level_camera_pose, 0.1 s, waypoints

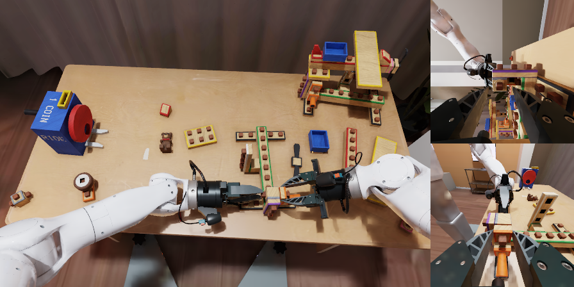R 180 725 237, -87 49 1, -1 -3 100, 30. L 111 732 243, 100 -1 1, 1 100 1, 44. Camera 829, 0 88 47, 100 0 0
R545681309413549501499497600030 L528683311600499501501600501044

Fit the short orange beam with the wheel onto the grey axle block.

R545681309413549501499496600000 L520683310600500501500600500059
